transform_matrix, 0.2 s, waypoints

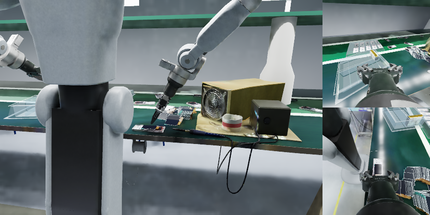R 236 -160 47, -1 49 -87, 100 4 1, 87. L 306 337 184, 80 -22 -55, -26 -97 1, 102. Camera -615 -354 323, 95 18 -25, 19 -98 0
right matrix: -0.040 0.999 -0.014 0.236 0.872 0.041 0.487 -0.160 0.487 0.007 -0.873 0.047; gripper: 0.087
left matrix: 0.536 -0.256 0.805 0.306 -0.136 -0.967 -0.217 0.337 0.833 0.006 -0.553 0.184; gripper: 0.102

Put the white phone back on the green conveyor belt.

right matrix: 0.003 1.000 0.006 0.233 0.864 -0.005 0.503 -0.161 0.503 0.004 -0.864 0.047; gripper: 0.088
